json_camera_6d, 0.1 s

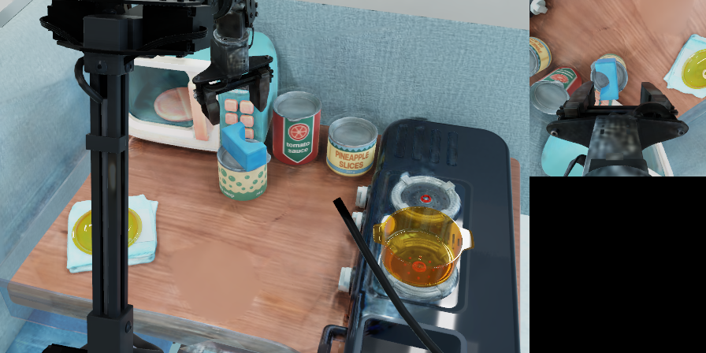R -36 -86 798, 0 73 68, -88 32 -35, 55. Camera 626, 0 -74 -68
{"arm": {"position": [-0.036, -0.086, 0.798], "rotation": [0.480, 0.598, -0.642, -0.877, 0.324, -0.354], "gripper": 0.055}}

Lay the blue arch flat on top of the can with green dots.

{"done": true}
